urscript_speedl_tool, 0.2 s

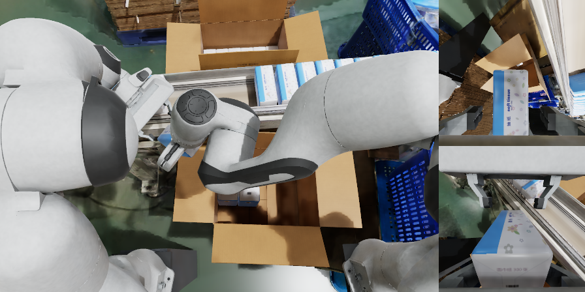R -112 725 284, -21 97 15, 57 0 82, 48. L -184 737 336, 66 59 -47, 58 0 81, 76. Camera 906, -3 94 35, 100 3 0

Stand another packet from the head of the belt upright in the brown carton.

speedl(in_tool([-0.127, -0.011, 0.036, 0.00, -0.25, -0.24]), a=5) # right
rq_move(109) # right
speedl(in_tool([0.055, -0.002, -0.101, 0.12, 0.24, 0.26]), a=5) # left
rq_move(1) # left
